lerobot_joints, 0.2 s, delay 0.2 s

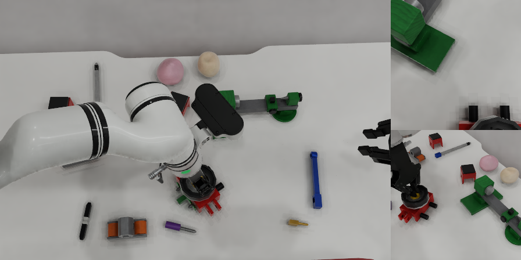R joints 22 56 -135 -72 -38 -48 89, 359 -273 191, 30 60 -74, 89 -45 0, 28. L joints -71 -104 154 62 106 54 -189, 348 20 73, 10 -16 -98, -85 -53 0, 6. Camera 95 37 796, 45 -2 -90, -5 -100 0
{"right_j1.pos": 22.4, "right_j2.pos": 55.7, "right_j3.pos": -135.4, "right_j4.pos": -71.8, "right_j5.pos": -37.8, "right_j6.pos": -48.4, "right_j7.pos": 88.9, "right_grip.pos": 47, "left_j1.pos": -71.4, "left_j2.pos": -103.9, "left_j3.pos": 153.9, "left_j4.pos": 61.6, "left_j5.pos": 105.5, "left_j6.pos": 54.0, "left_j7.pos": -189.0, "left_grip.pos": 11}

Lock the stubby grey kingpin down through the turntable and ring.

{"right_j1.pos": 22.4, "right_j2.pos": 55.7, "right_j3.pos": -135.4, "right_j4.pos": -71.8, "right_j5.pos": -37.8, "right_j6.pos": -48.4, "right_j7.pos": 88.9, "right_grip.pos": 46, "left_j1.pos": -69.9, "left_j2.pos": -104.3, "left_j3.pos": 154.7, "left_j4.pos": 61.6, "left_j5.pos": 107.1, "left_j6.pos": 51.9, "left_j7.pos": -189.1, "left_grip.pos": 0}
